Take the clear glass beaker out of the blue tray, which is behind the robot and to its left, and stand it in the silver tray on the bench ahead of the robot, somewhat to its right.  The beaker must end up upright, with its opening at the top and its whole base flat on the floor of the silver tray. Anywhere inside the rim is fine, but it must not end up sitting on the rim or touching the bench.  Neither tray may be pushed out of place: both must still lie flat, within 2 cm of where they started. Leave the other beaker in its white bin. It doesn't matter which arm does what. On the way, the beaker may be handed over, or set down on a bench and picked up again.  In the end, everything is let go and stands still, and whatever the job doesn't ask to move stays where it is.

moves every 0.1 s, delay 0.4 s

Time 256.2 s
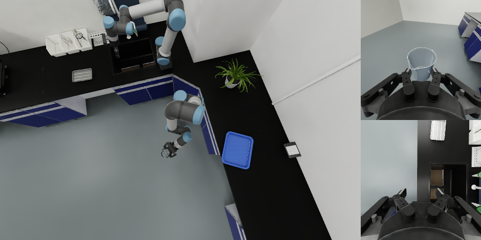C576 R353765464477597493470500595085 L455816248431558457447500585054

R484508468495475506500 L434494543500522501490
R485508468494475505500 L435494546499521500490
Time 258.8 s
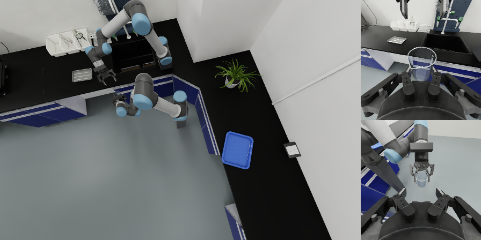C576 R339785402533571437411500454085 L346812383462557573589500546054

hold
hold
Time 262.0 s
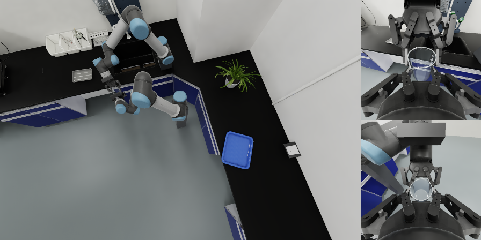C576 R346802388532571437411500454055 L345812389462558573589500546054

hold
hold
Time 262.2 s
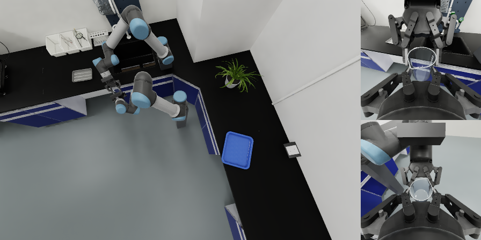C576 R346802388532571437411500454055 L345812389462558573589500546054

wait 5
L500501500500500500531
L500501499500500500531
L500500499500500500531
L501501499500500500525
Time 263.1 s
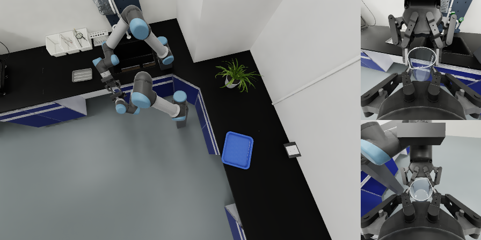C576 R346802388532571437411500454055 L345812389462558573589500546054

R496500504 L502501496500500500513
R493500509 L504501493
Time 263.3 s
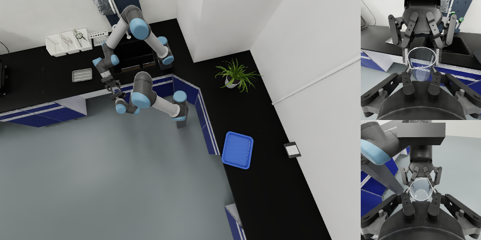C576 R346802388532571437411500454055 L345812389462558573589500546057

R484500517 L509501484
R477501522 L513501478
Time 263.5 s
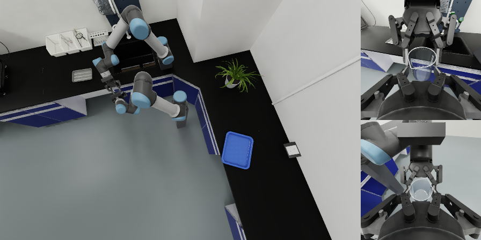C576 R346802388532571437411500454055 L345812389462557573589500546077

R464503528500504500490 L515501473
R456506532500507500490 L514501473
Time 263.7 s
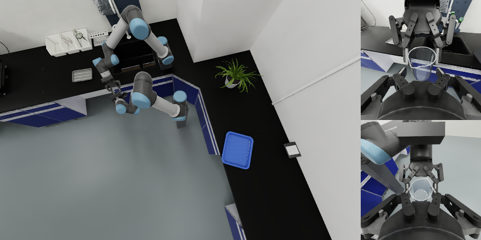C576 R346802388533571437411500454055 L345812389462557573589500546085

R445508537500515500490 L512500477
R439509539500521501490 L511500481
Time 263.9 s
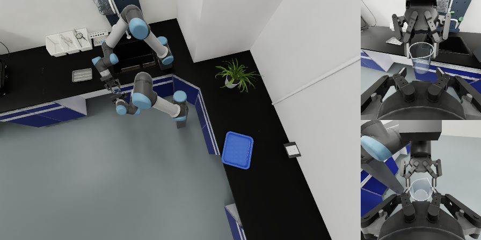C576 R345802390533571437411500454055 L346812387462557573589500546085

R435511539500526500490 L508500487
R436513538500527500490 L506501490
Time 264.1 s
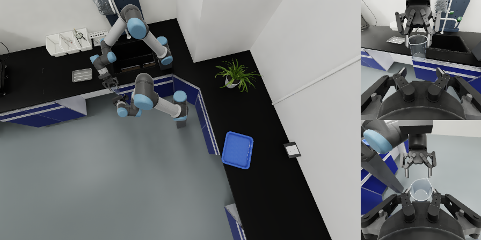C576 R337803397531570436410500456055 L349812381462557573589500546085

R435514537500527499490 L504501495
R436515537500527500490 L503501497
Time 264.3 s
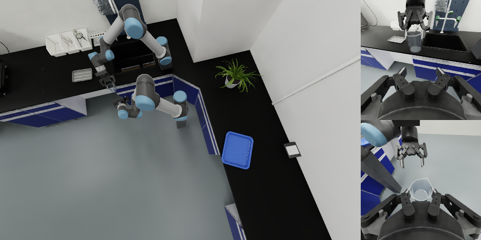C576 R330804401528570435408500461055 L350812378462557573589500546085

R435516537500527500490 L502500499
R435516537500527500490
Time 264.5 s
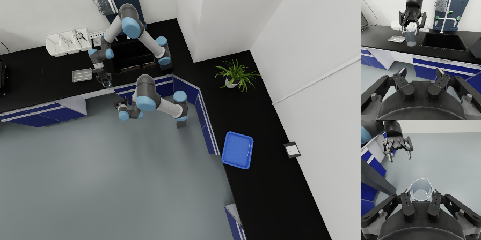C576 R316806410513571430402500481055 L352812375462557573589500546085

R435517536500527499490
R435517536500527499490
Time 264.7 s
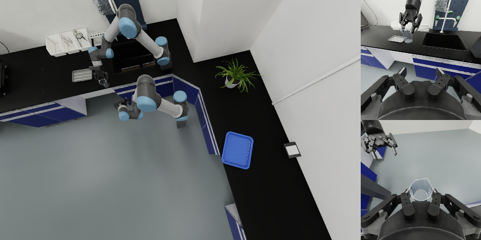C576 R304808417501571429400500499055 L352812374462557573589500546085

R435518536500527500490
R434519537500527500490
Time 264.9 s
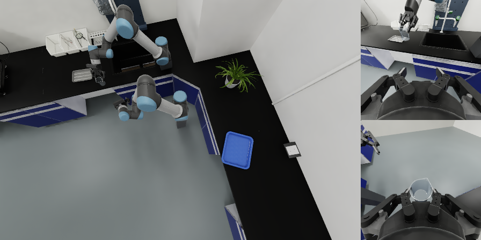C576 R292811424489570430401500516055 L352812374462557573589500546085

R435520536500527500490
R435521536500527500490
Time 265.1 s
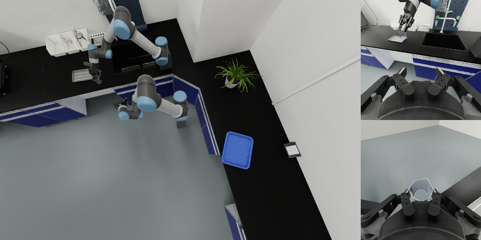C576 R283813428480570432404500528055 L352812374462557573589500546085

R436522536501527500490
R436524537500527500490
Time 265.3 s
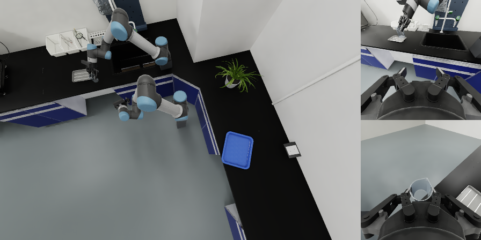C576 R269816436466571438412500548055 L353812374462557573589500546085

R438525536500527500490
R438527536500528500490
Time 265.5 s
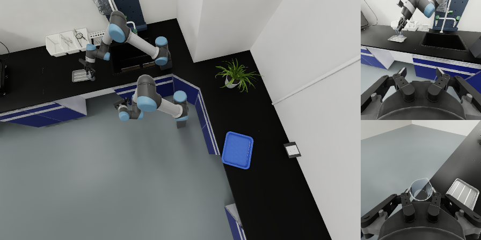C576 R257820443456571444422500562055 L353812374462557573589500546085

R439530535500526500490
R440532533500524500490
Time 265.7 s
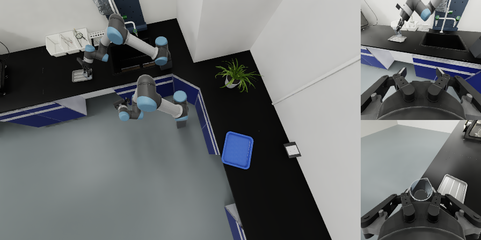C576 R246824449447571453434500575055 L353812374462557573589500546085

R450531528500516500490
R458529524500510500490
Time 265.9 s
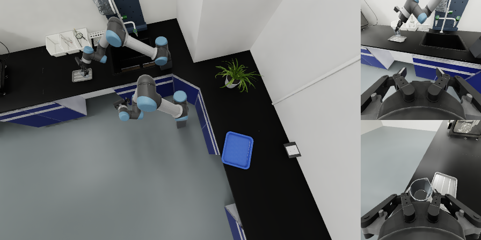C576 R234828456440571463447500585055 L353812374462557573589500546085

R472525517500503500490
R478522513
